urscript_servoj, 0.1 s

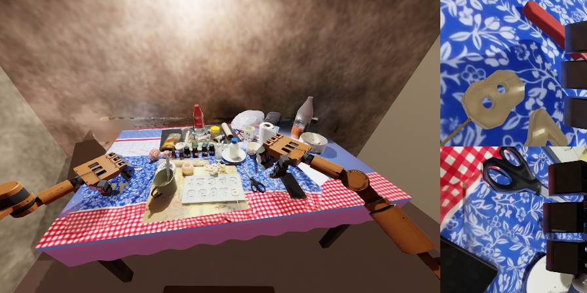R joints 141 -50 -125 -85 90 27 -38, 593 -238 136, -13 -3 -99, -97 20 12, 42, tips -133 -54 130, -144 -102 127, -120 -130 127, -97 -155 115. L joints -93 -23 -83 89 22 30 113, 599 524 21, -1 26 -97, 97 24 6, 63, tips -132 57 132, -156 126 125, -133 156 127, -107 180 116. Torso joints 470. Base. Camera 82 -1 637, 82 0 -57, 0 -100 1
servoj([2.4573, -0.8761, -2.1875, -1.4893, 1.5783, 0.4731, -0.6679]) # right
rq_move(160) # right
set_thumb([-0.133, -0.054, 0.130]) # right
set_index([-0.144, -0.102, 0.127]) # right
set_middle([-0.120, -0.130, 0.127]) # right
set_ring([-0.097, -0.155, 0.115]) # right
servoj([-1.6281, -0.4059, -1.4473, 1.5615, 0.3922, 0.5206, 1.9710]) # left
rq_move(121) # left
set_thumb([-0.132, 0.057, 0.132]) # left
set_index([-0.156, 0.126, 0.125]) # left
set_middle([-0.133, 0.156, 0.127]) # left
set_ring([-0.107, 0.180, 0.116]) # left
set_torso([0.470])
set_base([0.000, 0.000, 0.0000])

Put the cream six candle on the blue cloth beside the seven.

rq_move(163) # right
set_index([-0.144, -0.103, 0.127]) # right
set_ring([-0.096, -0.154, 0.114]) # right
servoj([-1.6310, -0.3982, -1.4446, 1.5672, 0.3912, 0.5176, 1.9611]) # left
rq_move(109) # left
set_thumb([-0.131, 0.056, 0.133]) # left
set_index([-0.162, 0.132, 0.126]) # left
set_middle([-0.139, 0.162, 0.127]) # left
set_ring([-0.113, 0.186, 0.116]) # left
set_base([0.000, 0.000, 0.0001])
